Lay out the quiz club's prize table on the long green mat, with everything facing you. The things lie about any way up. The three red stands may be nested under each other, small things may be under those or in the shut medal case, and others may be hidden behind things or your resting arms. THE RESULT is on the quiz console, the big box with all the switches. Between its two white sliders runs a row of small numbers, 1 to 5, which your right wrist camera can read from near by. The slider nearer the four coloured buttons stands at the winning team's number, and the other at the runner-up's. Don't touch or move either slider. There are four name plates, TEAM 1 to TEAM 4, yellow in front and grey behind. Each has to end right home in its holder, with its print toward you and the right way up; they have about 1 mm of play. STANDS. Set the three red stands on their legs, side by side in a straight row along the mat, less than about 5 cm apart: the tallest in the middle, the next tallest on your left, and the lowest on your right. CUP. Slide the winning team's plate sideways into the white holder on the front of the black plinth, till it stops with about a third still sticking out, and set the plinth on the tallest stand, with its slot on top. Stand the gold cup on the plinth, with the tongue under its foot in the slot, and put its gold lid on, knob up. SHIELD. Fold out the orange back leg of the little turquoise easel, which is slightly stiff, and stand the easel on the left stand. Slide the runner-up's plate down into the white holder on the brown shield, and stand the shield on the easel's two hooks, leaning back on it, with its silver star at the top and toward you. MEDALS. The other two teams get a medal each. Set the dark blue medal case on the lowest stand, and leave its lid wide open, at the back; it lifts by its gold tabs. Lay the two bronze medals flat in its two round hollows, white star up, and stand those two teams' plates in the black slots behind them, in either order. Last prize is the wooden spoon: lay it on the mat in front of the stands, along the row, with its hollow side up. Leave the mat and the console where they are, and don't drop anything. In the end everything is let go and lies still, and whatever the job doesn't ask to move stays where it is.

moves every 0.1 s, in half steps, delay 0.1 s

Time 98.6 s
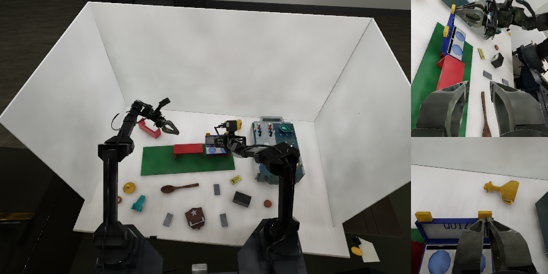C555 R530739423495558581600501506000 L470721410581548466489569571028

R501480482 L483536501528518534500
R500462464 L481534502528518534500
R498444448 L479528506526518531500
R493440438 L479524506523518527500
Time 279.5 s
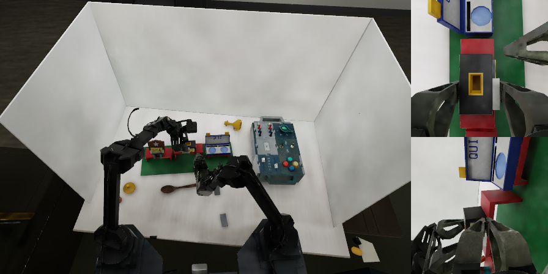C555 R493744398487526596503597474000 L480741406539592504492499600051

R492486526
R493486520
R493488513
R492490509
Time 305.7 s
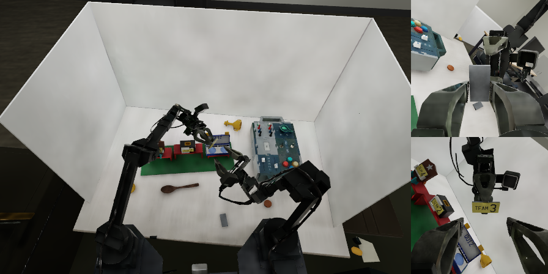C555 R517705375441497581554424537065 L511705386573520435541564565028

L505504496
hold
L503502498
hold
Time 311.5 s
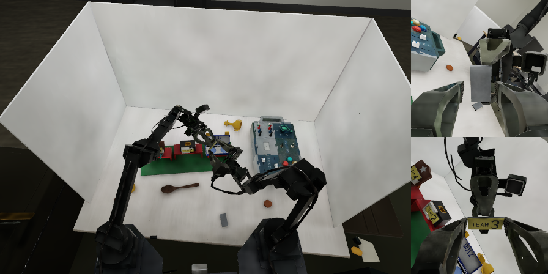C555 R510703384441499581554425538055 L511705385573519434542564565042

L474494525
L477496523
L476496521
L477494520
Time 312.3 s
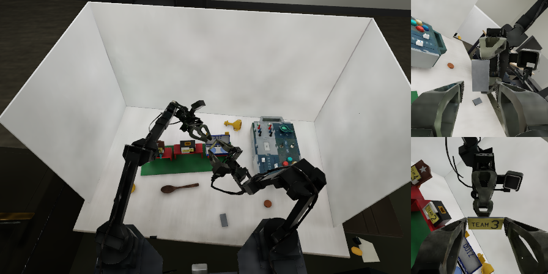C555 R510703384441499581555425538055 L506704390572519434542564564042

L482494516
L484496515
L489496511
L493498508
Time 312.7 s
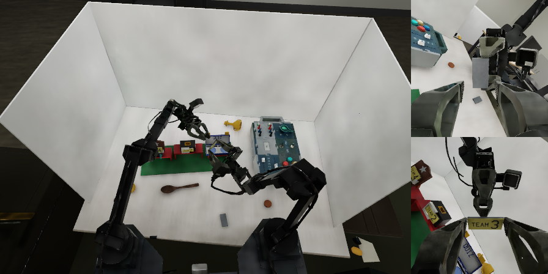C555 R510703384441499581555425538055 L504703392572519434542564564042

L494498505
L494496505
L494498505
L495498504
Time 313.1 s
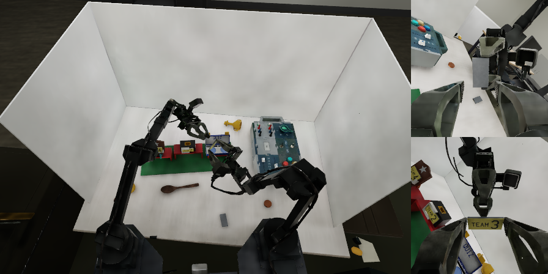C555 R510703384441499581555425538055 L504703392572519434542564564042

L495498504
hold
hold
hold
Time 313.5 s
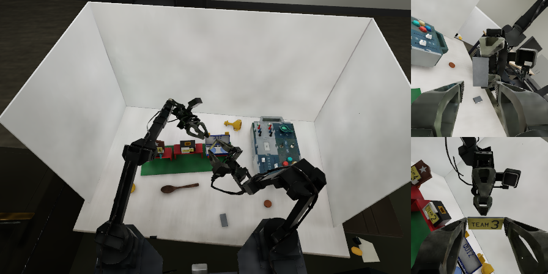C555 R510703384441499581555425538055 L503703393573519434542564565042

hold
R505510516492506506490 L475500497
R510518533484512512490 L450500493501500502500
R514530547478518517490 L429492486
R516536551476520518490 L415484482
R512532539481516515490 L435484481
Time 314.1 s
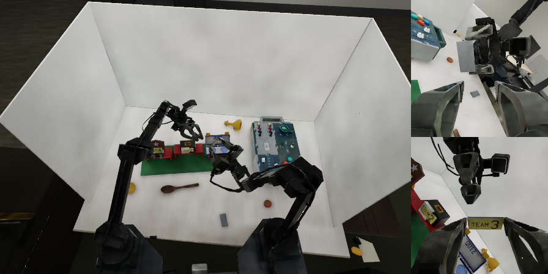C555 R512706389447501585563434540055 L495705391573519434541565564042

R514534542482518516490 L464488490
R518540547477522520490 L491490492
R521544550475524524490 L502488493
R522548549475524524490 L501488494
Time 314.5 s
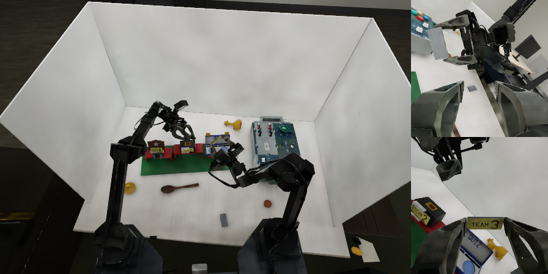C555 R515711396457506590575447539055 L488704390573519435540565565042

R524548547477526525490 L502488493
R522548546477526525490 L504488492
R523552543478526527490 L504492495
R520552540479526526490 L502496499
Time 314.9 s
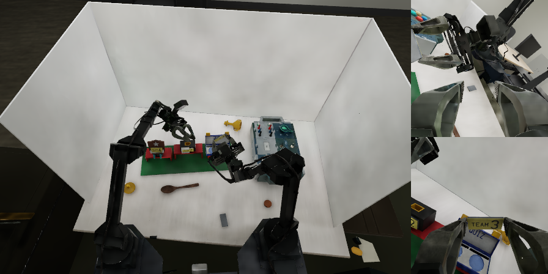C555 R519718404470513595588466533055 L488703390573520435540564565042

R524556537479526526490
R525556536481526527490
R523562533482526526490 L504498499
R520564530484526525490
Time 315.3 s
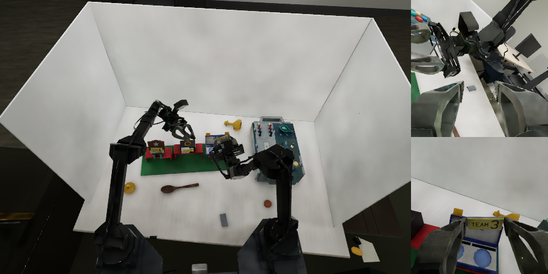C555 R523727410482520596597486521055 L488703389573520435541564565042

R513548520489518516490
R507542512492510509490
R502540509496504505490
R500540507498502504490
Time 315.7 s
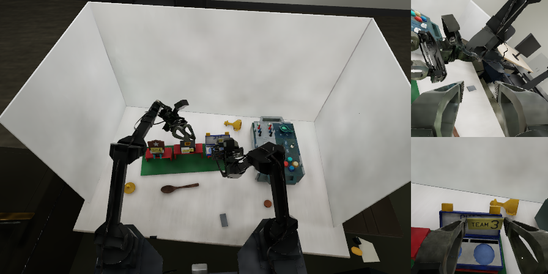C555 R525735414490525596599497511055 L488703389573520434541564565042

R503534508
R499526506498502501490
R499520506
R498518504
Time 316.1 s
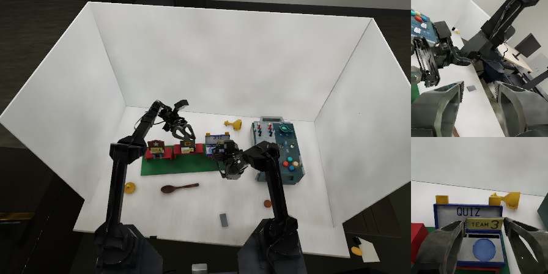C555 R526741415492526596600499509055 L488703389573520434541564565042

R498518504500502503490
R501518504
R500514503
R498508501
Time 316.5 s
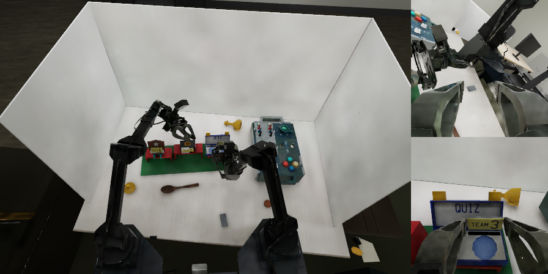C555 R526744415492526596600500508055 L488703389573520434541564565042

R498506501
R497504502
R498504501
R498500501
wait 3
R498506497
R500512493497500500490
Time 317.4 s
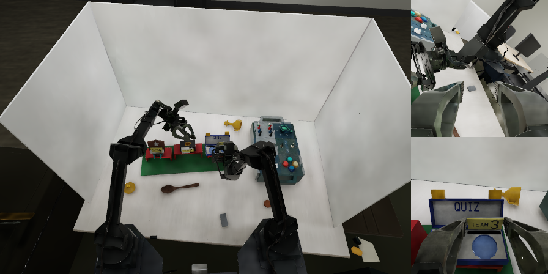C555 R526745415493526596600500508055 L488703389573520434541564565042

R501508494
R498506497
R496506498
R496504498
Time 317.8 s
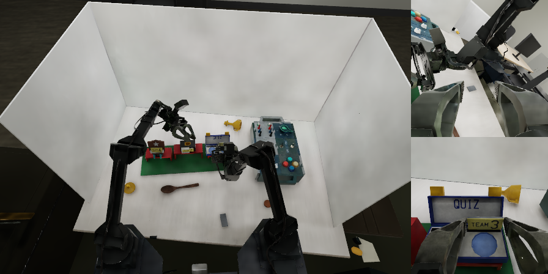C555 R526746415493526596600500508055 L488703389573520434541564565042

R496502498
hold
hold
hold
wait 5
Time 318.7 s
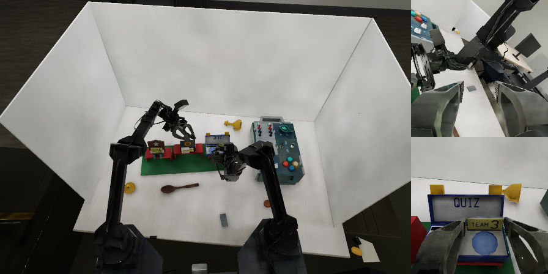C555 R526746415493527596600500508055 L488703389573520434541564565042

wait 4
R500502500
R500504500
R501508502
R501508502
R500508500
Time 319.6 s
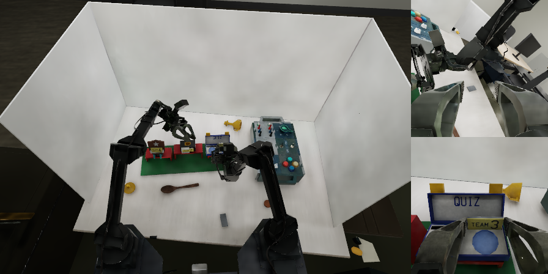C555 R526747415493527596600500507055 L488703389573520434541564565042

R501510502
R502508499
hold
hold
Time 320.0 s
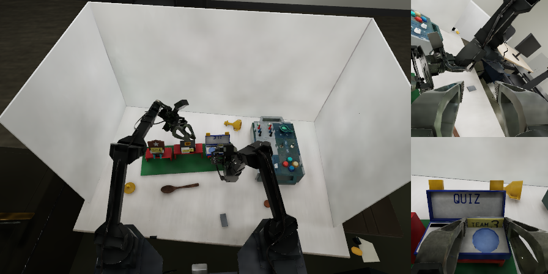C555 R526749415493527596600500507055 L488703389573520434541564565042

hold
hold
R501500502500500500514
R501500502500500500509
R501498502500500500506
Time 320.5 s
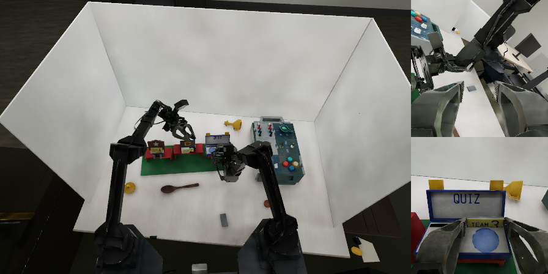C555 R526749415493527596600500508059 L488703389573520434541564565042

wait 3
R501498492
R501494484
R505490461
R505482441
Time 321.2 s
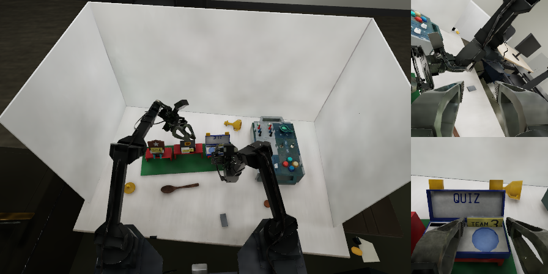C555 R526749414493527596600500507062 L488703389573520434541564565042

R505452444
R510430454500500500500
R514438472
R517438479
